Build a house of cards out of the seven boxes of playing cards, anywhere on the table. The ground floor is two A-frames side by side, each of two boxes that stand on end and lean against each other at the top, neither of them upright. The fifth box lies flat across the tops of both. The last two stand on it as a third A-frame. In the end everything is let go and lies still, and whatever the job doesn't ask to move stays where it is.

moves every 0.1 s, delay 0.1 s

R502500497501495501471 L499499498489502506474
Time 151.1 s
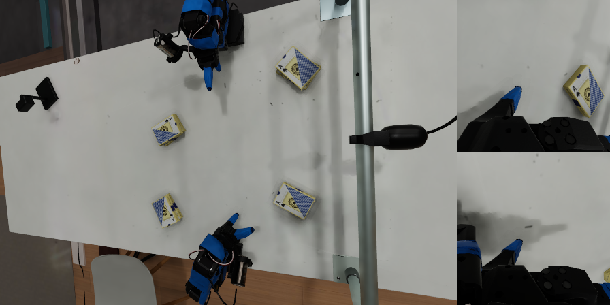C611 R438654289497591460481539590114 L453653196523583551416544467114

R503499497501495501471 L502502500480505512474
R504499496502493501479 L505500505472508516481
R511498490503481504495 L508496506471519519495
R516498486504472506500 L512491509476528515500
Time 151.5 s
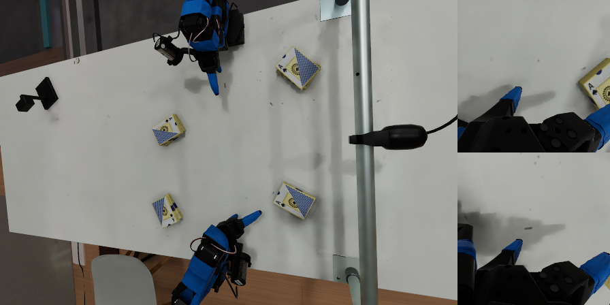C611 R439654288498593462475536590085 L453654195508598518408514464089

R521498485506467507500 L515488511491533507500
R524499485507464508500 L517487512501536501500
R527499486506463508500 L518489512504540500500
R528499488505463508500 L520492512504543500500
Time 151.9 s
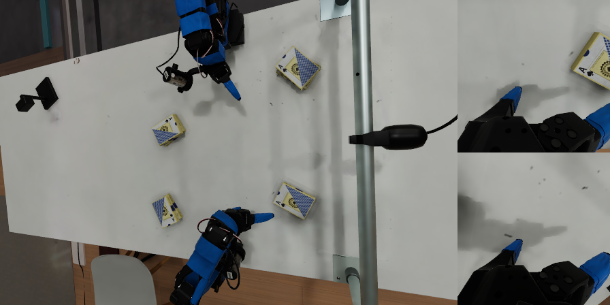C611 R447654283504596471434524571085 L458649201502600504400502508088

R530499489505463507500 L522494512507545500500
R532499491505462507500 L524495512509547499500
R534499493504462507500 L524496511510548499500
R534499496504462506500 L525496512511548500500
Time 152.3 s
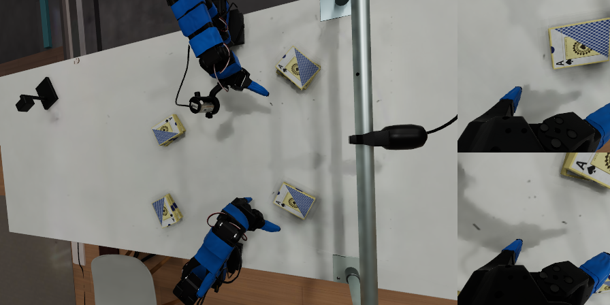C611 R458653280507598482405512530085 L465646206506599510426498567088

R535499500505462507500 L525499511509547502500
R536499502505462506500 L526501511507547504500
R537500505504462506500 L525505509503545506500
R537500507504462506500 L524508507500543508500
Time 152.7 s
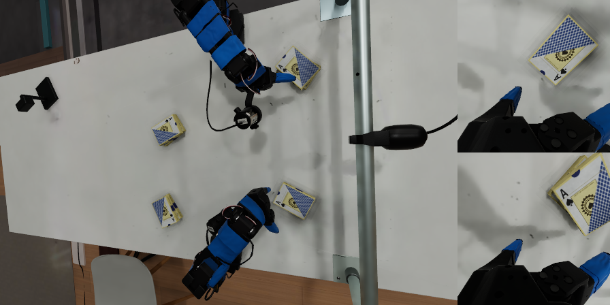C611 R470652280505600492402503479085 L474646213511598514484488598088

R535501510505464506500 L520514504498533507500
R533503511505466505500 L516516502498524505500
R525507510504474505500 L510519499497514504500
R518509509504482504500 L506520498498507503500
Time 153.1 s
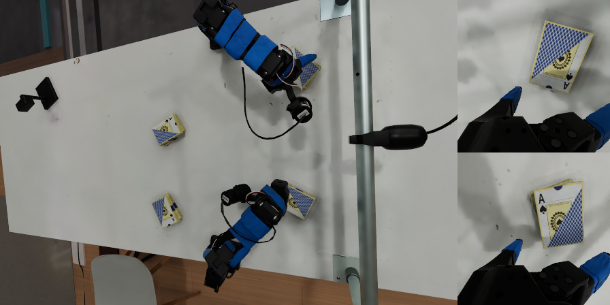C611 R482652284498600500423499437085 L480652215506600506525492597088

R510509506503490504500 L505515498499505502500
R505508503502494502500 L505510498500504501500
R503505501501497501500 L504505498500503500500
R503503501 L503502498500503500500
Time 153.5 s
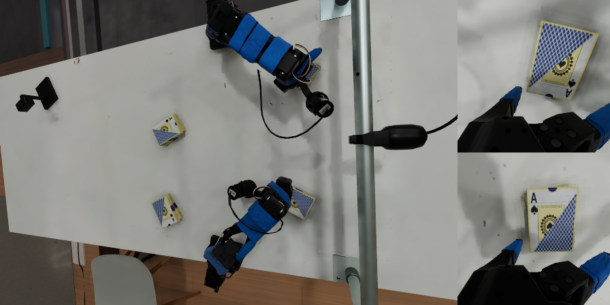C611 R485655285493600504430498428085 L481658215503600503527496596088

R502502501 L503501497500503500500
R502502502 L503501498501503500500
R502502501 L503501498501503500500
R502501502 L504501497501503500500
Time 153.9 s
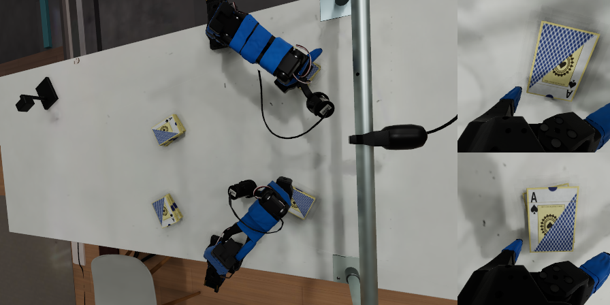C611 R485655285493600504430498428085 L481658215503600503528496596088

R502501501 L503500498
hold
hold
hold
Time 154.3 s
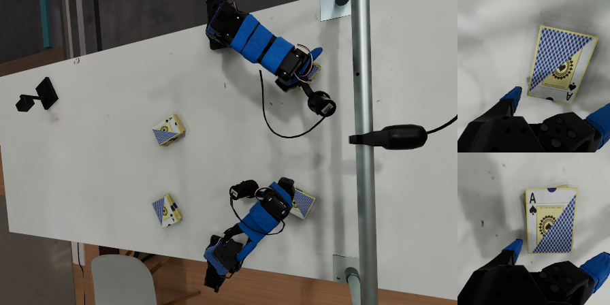C611 R485655286492600505431498427085 L482658215504600504529495595088

hold
hold
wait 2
R500502500 L499502500
R500504500 L498504500
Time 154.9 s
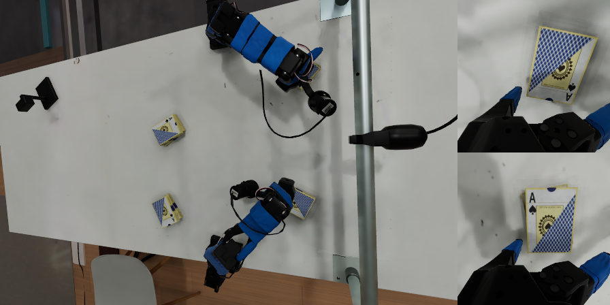C611 R485655286492600504431498427085 L482658215504600504530495595088

R501507501 L498506500
R501510501500499500500 L497508500
R500512502 L496510500
R500511502 L496509500
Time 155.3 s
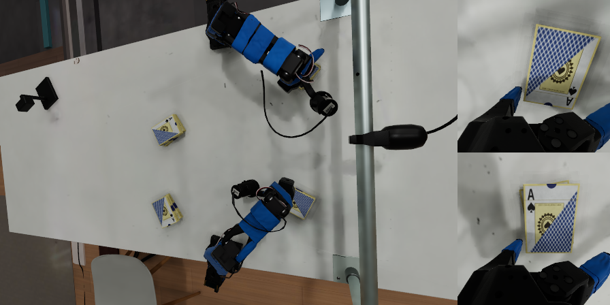C611 R486658285494600503432498427085 L481662214503600504531496595088

R500509502 L497507501
R499508501501499501500 L498505501
R499508501 L497505501501498499500
R499509502 L496507500
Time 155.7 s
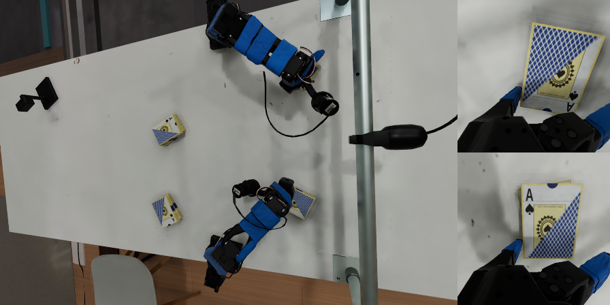C611 R487661285494600503433498426085 L481664214504600504531494595088

R499506502 L497506499
R499504501 L497505499
R500505501 L496506499
R500504501 L496506499
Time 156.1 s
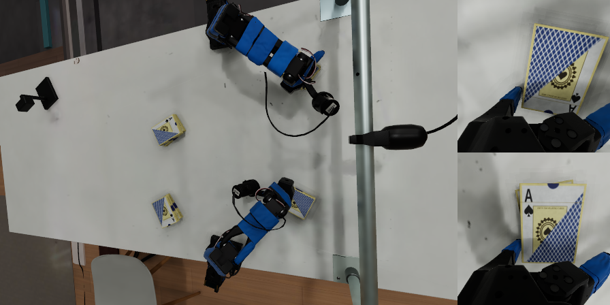C611 R487663286493600504433498425085 L481665214507600507531491595088

L496505499
R499501500500500500460 L496505498498499502460
R499501500500501500460 L496505498498499502460
R499501500500501500460 L496505498498499502460
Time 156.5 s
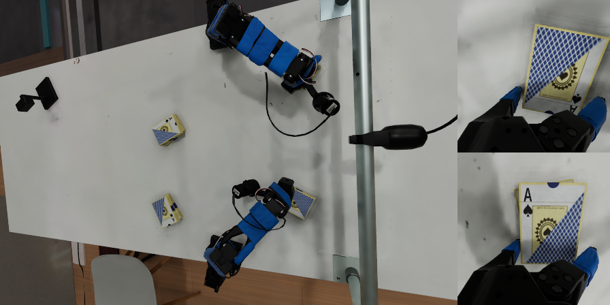C611 R487664286494600503434498425069 L481665214507600507531491595072

R498501500500500501460 L497506501498498501460
R498501500500501501460 L497505501499498501460
R499500501500500500460 L497505500499499501460
L498504500
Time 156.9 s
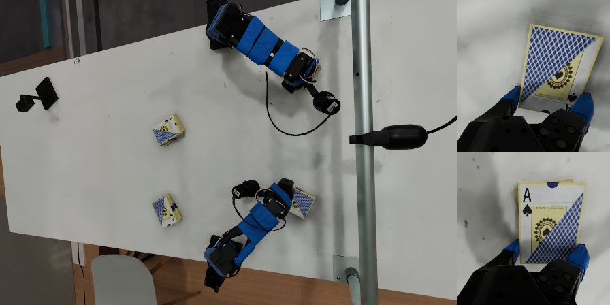C611 R487663286494600503434498425065 L481665214506600506532492595067

L498504500
L498504501
L498504501
L498504500
L497504500
L498504500
L498504500
L498504500
L498504501
L498504500
L498504500
L497504500
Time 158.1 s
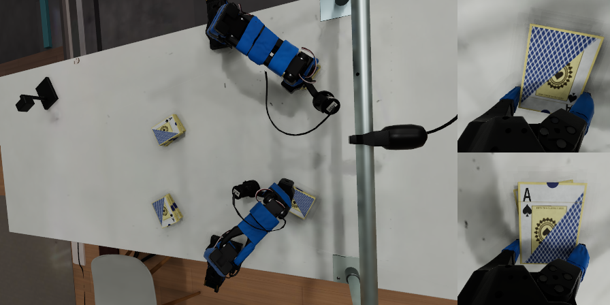C611 R487664286494600503434498425065 L481665214506600506532492595067

L498503501
L498504501
L498504500
R500499499 L498500501
R501497499 L499497502500499500490
R502494499499500498490 L501488503502499498490
R503490498498500497490 L502480505503498497490
R503489498498500497490 L502475507505492495490
R504485497497500496490 L501473508506488493490
R505483496496500495490 L501476510506479491490
R505483496496500495490 L498482509504471490490
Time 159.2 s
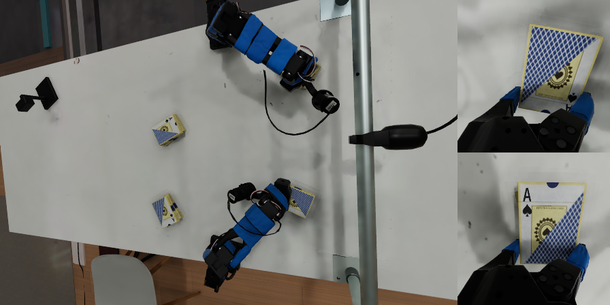C611 R487661286494600503434498425065 L481660215509599510518488598067

R505483495496500494490 L497485508504469489490
R505483494495501494490 L496486509504467488490
R502482491495503493490 L495486509504467487490
R498483488494504492490 L495486510504467487490
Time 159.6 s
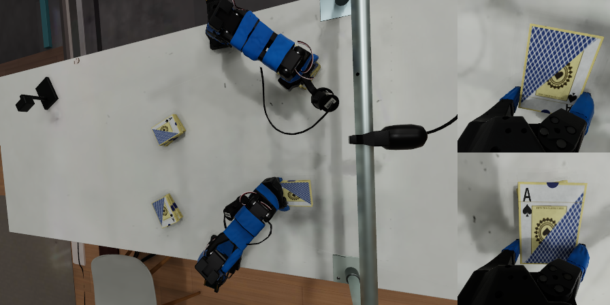C611 R487658286497600501434499425065 L478658216513598516477487596067

R492483485493507490490 L496485510503467486490
R489484482492508490490 L495485510503467486490
R487483481491509490490 L495484510503467485490
R486484482490509490490 L494485510503468484490
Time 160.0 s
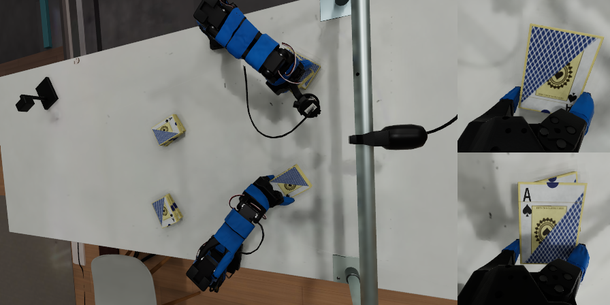C611 R484652281507600493427500432065 L476656219518595526427495569067

R486483482489509490490 L494485510503468484490
R484483483490509491490 L493484510503468483490
R484483484489509492490 L493484510503469482490
R484483484489509492490 L492484510503469482490
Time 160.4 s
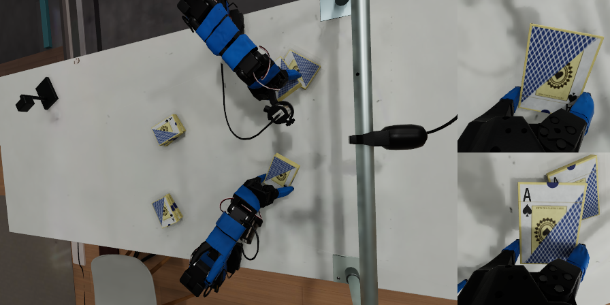C611 R477649275515597481418501442065 L473654222521591536404512527067

R483483485488509492490 L492484510502470482490
R482483485488509493490 L492484510502470481490
R482483486487509493490 L492483510503470480490
R482483486487509493490 L491484509503471479490
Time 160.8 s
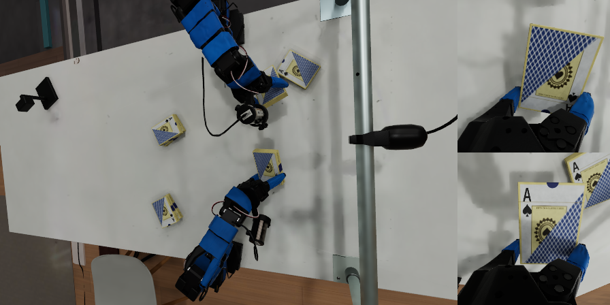C611 R470644270519592467412502453065 L469652225523586545408534482067

R481486488487509494490 L491483510503471479490
R480488488487509495490 L492484511503472479490
R479492490487509495490 L492483513504472478490
R479494490486510495490 L491483514504472477490
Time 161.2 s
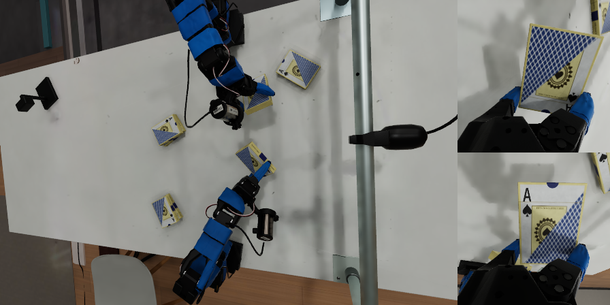C611 R463642266520586452406502465065 L466650228524580555436555447067

R479495492486510496490 L491483515504473476490
R479495492486510497490 L491483514503473476490
R479495493486509498490 L491484513503474475490
R478496494486510498490 L490484513504475475490
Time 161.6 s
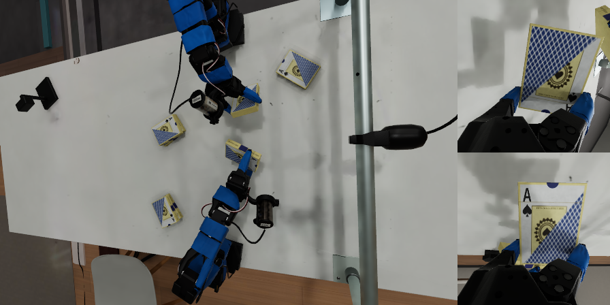C611 R455643263515576437403501478065 L462647233523573564483568429067

R478495494485510498490 L489485513504475475490
R478495495485510499490 L489485512504476474490
R478495497486510500490 L490487511504477474490
R478494497485510501490 L490487511504477473490
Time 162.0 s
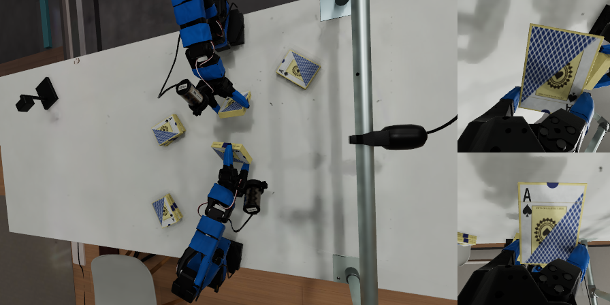C611 R446644262507566425400501491065 L457644238521564574534566433067

R479494497485509501490 L488487511504478473490
R480495498487509501490 L489487511504479473490
R485495497490507502490 L489487511505479472490
R489494496491505502490 L488487511506480472490
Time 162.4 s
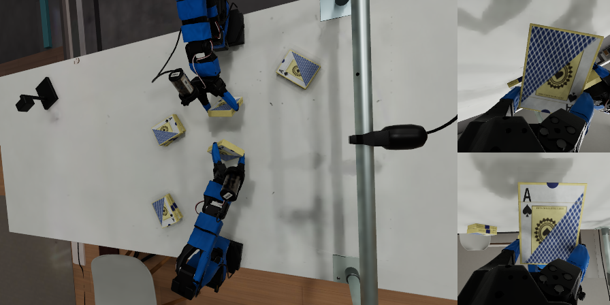C611 R438645262497555416400500504065 L452643242518556581576545453067

R494494494493502501490 L488486510506481471490
R496496494496501501490 L489486510506482471490
R498496493497501501490 L490487510507484473490
R498495492497501501490 L490488511507485475490
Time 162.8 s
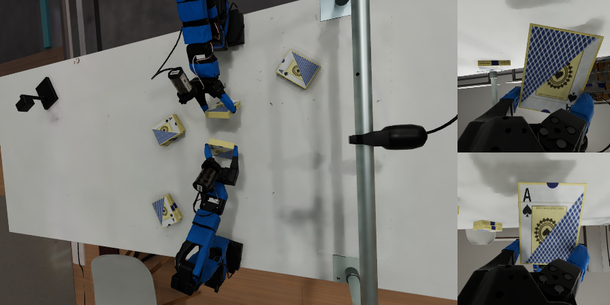C611 R436646261494551414400499507065 L447642245513547587597510480067

R498494492496500501490 L493489512507490482490
R498493491495500501490 L495490512507493488490
R497493491495501501490 L497491512506496493490
R497493492496501501490 L498492512505498498490
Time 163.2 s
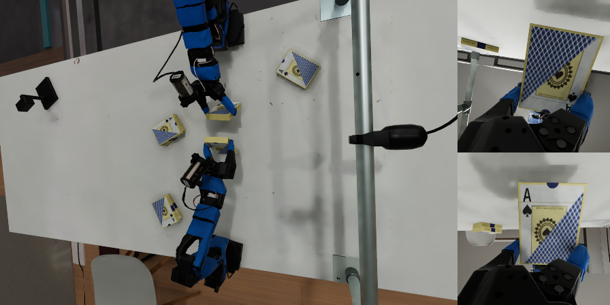C611 R436648259494552415400499507065 L444643248510542590599489494067

R497492493496501501490 L499490510505499499490
R498492493495500501490 L500488508505499499490
R498491494495500501490 L500487506505500499490
R499491495496500501490 L500487505505499499490
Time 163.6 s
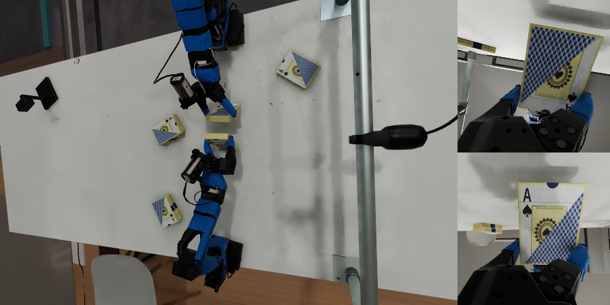C611 R436648259493552415400499507065 L444644250509542590599488495067

R499491495496500501490 L500487505505499499490
R498491495496500501490 L500487504505500499490
R499493496497500501490 L500486504505500499490
R500495498 L500487504505499499490
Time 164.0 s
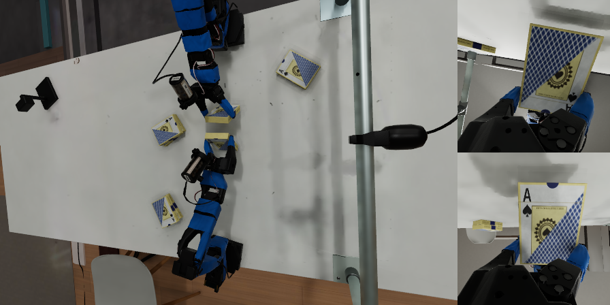C611 R436647258493550414400498507065 L444645250509542590599488495067

R500498499 L500488504504500499490
L500493502
L500497500
hold
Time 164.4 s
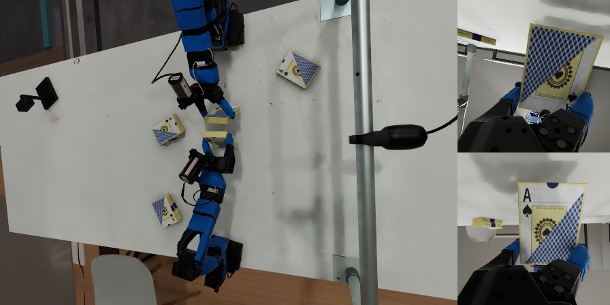C611 R435646257493549413400498507065 L444642251510538592599488495067

hold
hold
R500502500 L501501501
R501504499 L502503501
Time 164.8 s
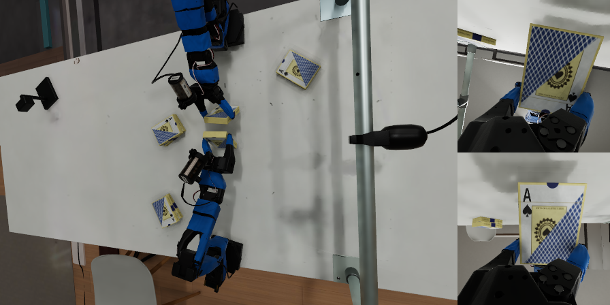C611 R435646257493549413400498507065 L444641251510538592599487495067

R502507497500499500490 L504506502500501501490
R503510497501498501490 L506509503499502501490
R503507499 L505505502
R503505498 L505504502500502501490
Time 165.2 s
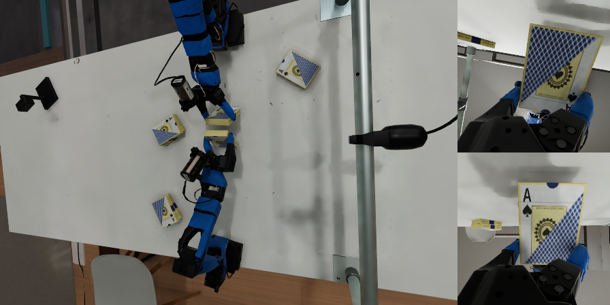C611 R435648256493549413400497507065 L444643252510539592599487495067

R503506497500499500490 L505506503
R503507498501498501490 L506506502
R503507500 L506504502500502501490
R503506500 L506505502
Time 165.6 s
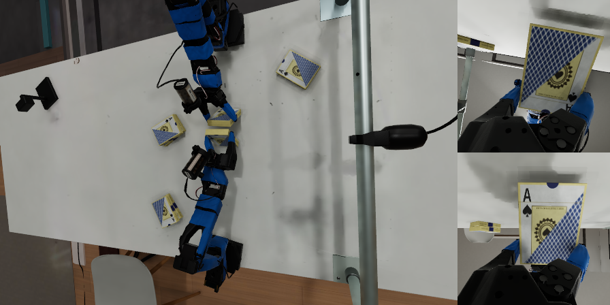C611 R436650256493549413400496506065 L444645253510539591599487495067

R502506500502499500490 L505506501
R502506501 L505506500
R502504501 L505504501
R502504501 L505502501
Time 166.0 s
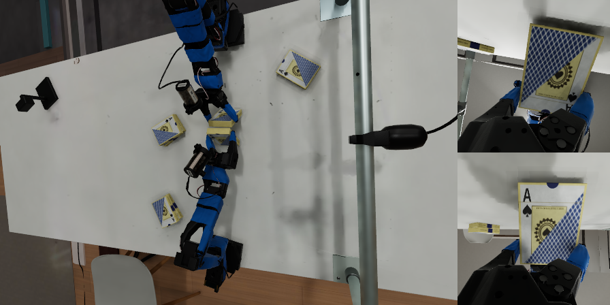C611 R436652255494549413400496505065 L444647254510540591599487495067

R502502501 L504501500
R502502501 L504502499
R502503501 L504501500
R502503502 L503502500
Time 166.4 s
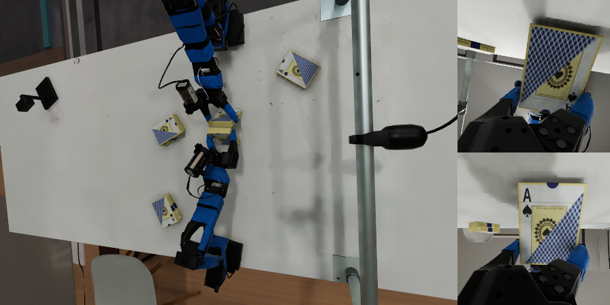C611 R436652255494549413400496505065 L445647254510539591599487494067

R502502501 L502501499
R501501501 L502501500
hold
R501502501
